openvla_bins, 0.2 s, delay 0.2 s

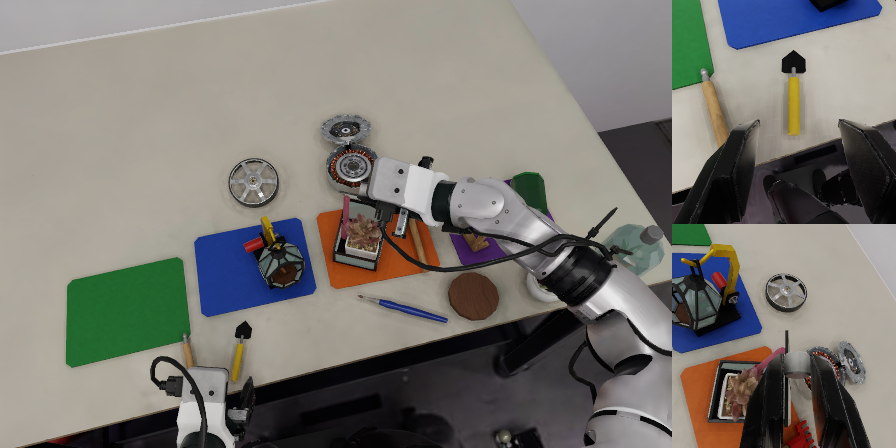R 41 -45 641, -79 -16 60, 22 -97 4, 17. L -143 212 645, 6 -37 93, 100 6 -4, 50. Camera 712, 0 -48 -88

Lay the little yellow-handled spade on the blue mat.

128 128 128 129 128 127 106 128 128 128 128 128 128 155
